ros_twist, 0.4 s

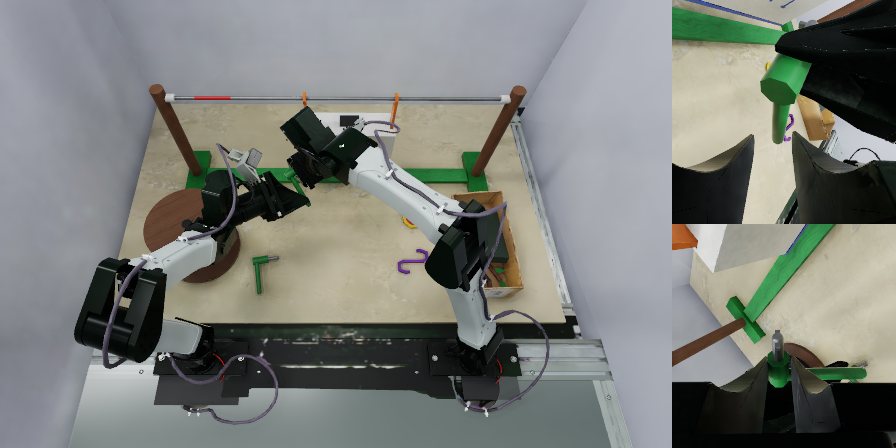R 372 92 213, 60 21 -77, -60 -52 -61, 19. L 318 88 165, 59 -78 -23, -35 -50 79, 35. Camera -171 11 957, 48 -1 -88, 0 -100 1

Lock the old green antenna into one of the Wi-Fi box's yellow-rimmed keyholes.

right_twist: {linear: {x: 0.000, y: 0.000, z: 0.000}, angular: {x: 0.00, y: 0.00, z: 0.00}}
right_gripper: {position: 0.000}
left_twist: {linear: {x: 0.001, y: 0.000, z: 0.001}, angular: {x: 0.00, y: -0.01, z: 0.00}}
left_gripper: {position: 0.036}
